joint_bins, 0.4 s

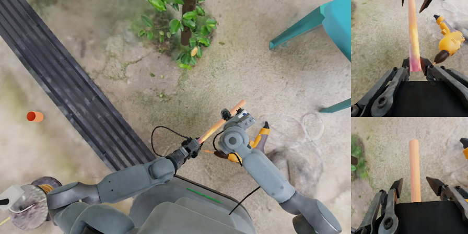R joints -38 69 -37 90 102 5 67, 426 -3 133, 39 7 -92, -45 -85 -26, 65. L joints 86 -47 12 -109 -33 19 -19, 258 88 127, 54 -36 -76, -47 -88 7, 25. Camera 281 95 1189, 4 14 -99, 34 -93 -12

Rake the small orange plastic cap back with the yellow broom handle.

128 118 130 160 130 131 151 166 141 136 121 123 122 122 120 0
